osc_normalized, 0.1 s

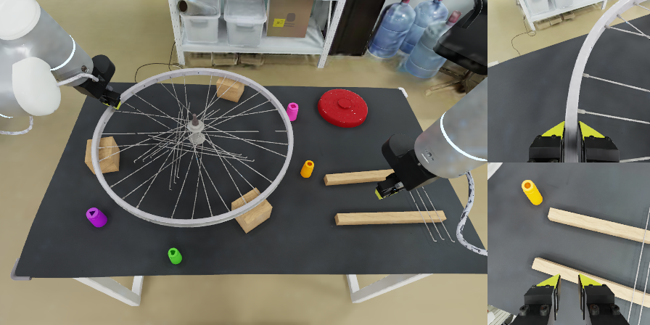R 466 -352 133, 11 6 -99, 34 -94 -2, 21. L 797 388 84, 32 -13 -94, -39 -92 0, 14. Camera 150 15 722, 56 -4 -83, -1 -100 4

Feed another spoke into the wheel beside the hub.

[-0.034, -0.074, -0.025, -0.007, 0.002, -0.054, 0.50, 0.000, 0.000, 0.000, 0.000, 0.000, 0.000, 1.00]
